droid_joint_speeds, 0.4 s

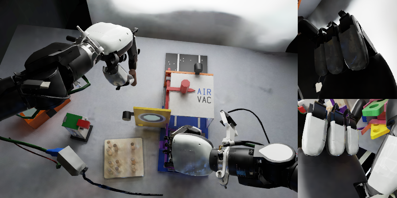R joints -38 -62 52 -85 30 -47, 344 -51 65, -3 0 -100, 10 -100 -1, 33, tips 46 100 68, 50 41 73, 28 75 5, 41 72 -10, 52 72 -28. L joints 8 -47 47 -116 -29 159, 452 125 202, -2 -76 -65, 100 -3 1, 15, tips 36 -91 71, 37 -50 73, 22 -73 10, 36 -72 -4, 50 -71 -18. Camera 163 20 731, 40 9 -91, 21 -98 0

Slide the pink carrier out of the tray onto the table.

[-0.11, 0.15, 0.07, 0.11, 0.23, -0.15, 1.00, 0.000, 0.000, 0.000, 0.000, 0.000, 0.000, 0.000, 0.000, 0.000, 0.000, 0.000, 0.000, 0.000, 0.000, 0.000, 0.00, 0.00, 0.00, 0.00, 0.00, 0.00, 1.00, 0.000, 0.000, 0.000, 0.000, 0.000, 0.000, 0.000, 0.000, 0.000, 0.000, 0.000, 0.000, 0.000, 0.000, 0.000]
